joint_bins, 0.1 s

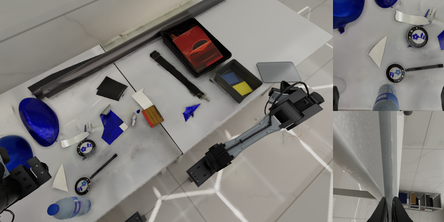R joints -98 145 84 39 -61 -109, 68 -799 26, 80 -57 -18, 15 -10 98, 8. L joints 13 77 98 -85 6 11, 271 275 300, 45 0 -89, 1 -100 0, 98. Camera 9 0 810, 35 -26 -90, -60 -80 0

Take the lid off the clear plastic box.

128 128 128 127 128 128 120 128 128 128 128 128 128 255
